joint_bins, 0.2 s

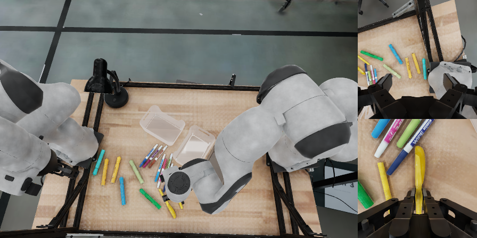R joints 9 32 4 -129 -7 161 48, -200 24 20, 0 0 -100, 41 -91 -1, 9. L joints -18 -81 -21 -167 -21 87 22, -172 384 350, 0 0 -100, 28 96 0, 85. Camera -305 37 1043, 42 -1 -91, 2 -100 2

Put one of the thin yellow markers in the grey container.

127 120 130 126 129 122 127 0 128 128 128 129 128 128 128 255
